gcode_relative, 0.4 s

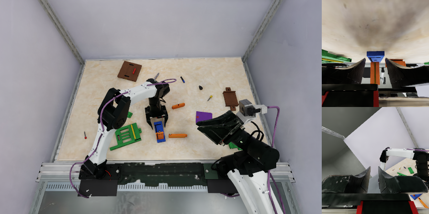R 92 -137 377, 33 80 50, 81 2 -58, 24. L 240 20 19, -34 -6 -94, 18 -98 0, 65. Camera -108 -19 862, 48 3 -88, 0 -100 -3

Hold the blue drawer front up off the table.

T1 G91 G1 X0.0 Y0.0 Z0.0 A0.0 B0.0 C0.0 S24.1
T2 G91 G1 X0.1 Y0.3 Z-0.7 A0.0 B0.0 C0.0 S65.6
